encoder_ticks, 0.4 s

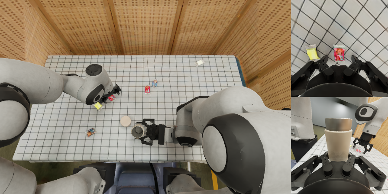R joints -6 21 11 -161 100 107 120, 271 10 84, 7 97 -23, 97 -2 22, 60. L joints 19 25 -22 -139 26 160 -111, 474 197 11, -1 0 -100, 65 -76 0, 85. Camera 167 -49 854, 36 3 -93, 7 -100 -1
1985,2287,2178,217,3191,3268,3408,60,2270,2331,1798,468,2348,3864,784,85

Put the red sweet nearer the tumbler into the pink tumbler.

1985,2287,2178,217,3191,3268,3408,20,2272,2319,1794,461,2343,3865,788,40
